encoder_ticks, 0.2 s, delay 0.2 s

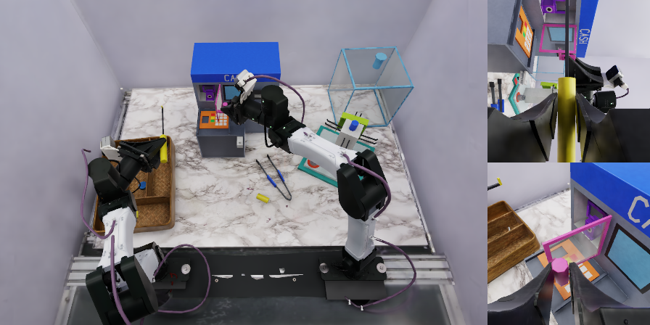R joints 36 110 86 19 -20 -2, 445 86 271, 56 82 -8, 83 -56 0, 16. L joints 22 55 25 28 47 -90, 308 273 269, 91 -42 -3, 4 1 100, 18. Camera -160 21 979, 49 1 -87, 0 -100 -1
2453,3300,3025,2267,1820,2020,16,2297,2671,2338,2363,2585,1021,18

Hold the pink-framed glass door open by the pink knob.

2410,3285,3005,2266,1790,2014,9,2297,2671,2338,2363,2585,1021,0
